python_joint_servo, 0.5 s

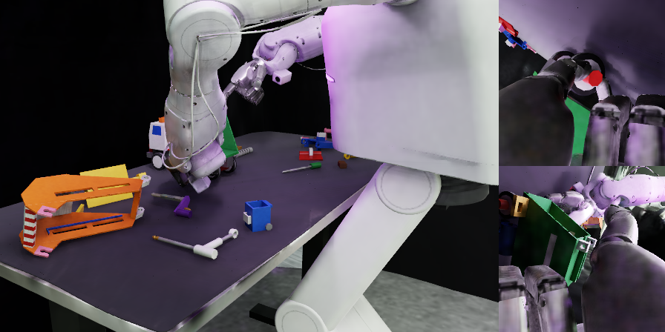R joints 89 -43 -10 69 -49 35 4, 485 -112 182, -49 69 -53, -81 -15 56, 92, tips -52 -42 201, -53 -150 200, -18 -75 99, 1 -78 91, 19 -87 80. L joints 84 -34 -41 76 -52 -33 9, 477 62 24, 3 -71 -71, 100 5 0, 15, tips -40 84 194, -39 106 194, -17 75 101, 3 76 93, 21 82 84. Camera -227 922 338, 54 -80 -26, -83 -56 0
right.servo_j([1.560, -0.749, -0.182, 1.210, -0.854, 0.613, 0.074])
right.gripper.move(0.092)
right.move_thumb(-0.052, -0.042, 0.201)
right.move_index(-0.053, -0.150, 0.200)
right.move_middle(-0.018, -0.075, 0.099)
right.move_ring(0.001, -0.078, 0.091)
right.move_little(0.019, -0.087, 0.080)
left.servo_j([1.461, -0.594, -0.708, 1.327, -0.900, -0.571, 0.162])
left.gripper.move(0.015)
left.move_thumb(-0.040, 0.084, 0.194)
left.move_index(-0.039, 0.106, 0.194)
left.move_middle(-0.017, 0.075, 0.101)
left.move_ring(0.003, 0.076, 0.093)
left.move_little(0.021, 0.082, 0.084)

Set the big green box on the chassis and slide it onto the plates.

right.gripper.move(0.094)
right.move_thumb(-0.052, -0.043, 0.201)
left.servo_j([1.461, -0.597, -0.710, 1.335, -0.903, -0.576, 0.157])
left.gripper.move(0.029)
left.move_thumb(-0.043, 0.079, 0.196)
left.move_index(-0.041, 0.111, 0.196)
